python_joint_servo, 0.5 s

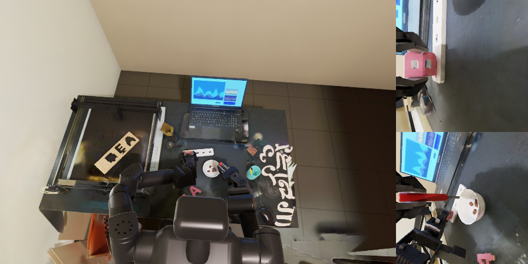R joints 13 -12 16 -141 -158 -67 -37, 388 -107 196, 64 46 -62, -62 78 -6, 16. L joints -50 25 -99 -83 -83 14 -64, 494 83 48, 70 13 -71, -19 98 0, 45. Camera 55 17 1363, 41 1 -91, 8 -100 2
right.servo_j([0.227, -0.210, 0.287, -2.457, -2.761, -1.165, -0.650])
right.gripper.move(0.016)
left.servo_j([-0.873, 0.433, -1.728, -1.448, -1.446, 0.238, -1.115])
left.gripper.move(0.045)

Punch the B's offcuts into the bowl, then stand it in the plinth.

right.gripper.move(0.000)
left.servo_j([-0.863, 0.425, -1.730, -1.428, -1.450, 0.244, -1.104])
left.gripper.move(0.000)
